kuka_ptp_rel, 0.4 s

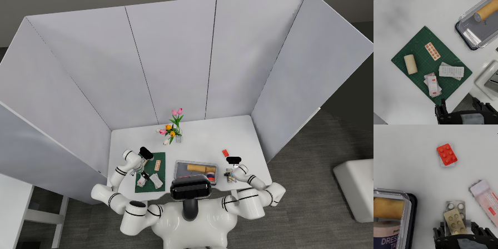R joints 6 91 -128 -87 -149 -57 223, 263 -312 28, 21 -2 -98, -12 -99 0, 60. L joints -31 -84 101 103 120 108 -172, 276 280 217, -1 0 -100, -73 -68 0, 61. Camera -110 15 1469, 50 -3 -86, -11 -99 -2

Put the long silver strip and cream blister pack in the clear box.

R: PTP_REL {A1 0.51, A2 0.76, A3 -0.17, A4 1.95, A5 -0.05, A6 1.03, A7 -0.41}
R: GRIP(60.4)
